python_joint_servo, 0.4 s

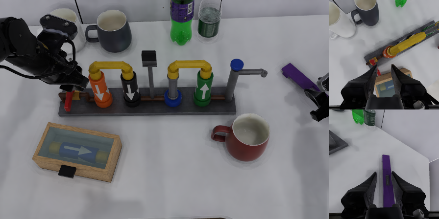R joints -22 118 -49 -69 -40 11, 429 -353 57, 73 33 -59, 57 -78 26, 36. L joints -11 99 -69 -13 45 24, 384 200 141, 28 -22 -93, -45 -89 8, 34. Camera -23 -13 719, 50 3 -86, 2 -100 -2
right.servo_j([-0.389, 2.053, -0.853, -1.211, -0.699, 0.186])
right.gripper.move(0.036)
left.servo_j([-0.197, 1.732, -1.209, -0.226, 0.780, 0.415])
left.gripper.move(0.034)

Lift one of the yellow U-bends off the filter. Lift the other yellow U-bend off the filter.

right.servo_j([-0.131, 1.904, -0.827, -0.750, -0.425, -0.112])
left.servo_j([-0.158, 1.746, -1.268, -0.379, 0.843, 0.736])
left.gripper.move(0.036)
